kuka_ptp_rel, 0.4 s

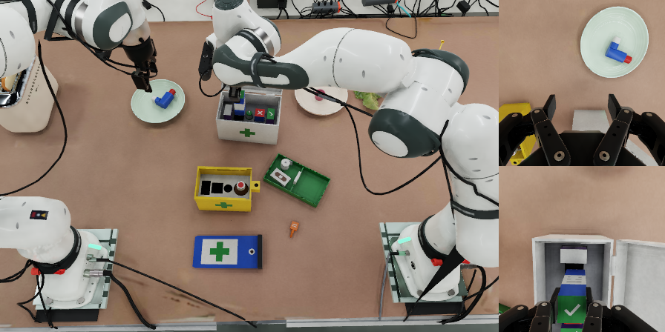R joints 62 37 -14 -79 7 115 -36, 457 31 179, 1 -1 -100, 99 -13 1, 33. L joints -1 -4 -26 -126 -2 122 -109, 458 285 259, -1 0 -100, 99 -13 -1, 74. Camera -231 7 1070, 44 -1 -90, -3 -100 0

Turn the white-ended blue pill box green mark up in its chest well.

R: PTP_REL {A1 -0.04, A2 0.55, A3 0.15, A4 -0.69, A5 0.13, A6 1.24, A7 -0.06}
R: GRIP(0.0)
